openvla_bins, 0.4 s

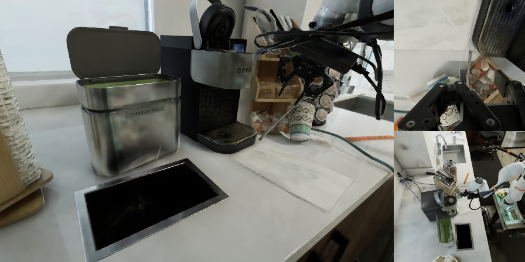R 255 -94 554, -14 66 74, -73 -57 37, 46. Camera 319, 5 -91 -41

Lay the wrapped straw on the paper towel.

129 140 162 120 136 140 133
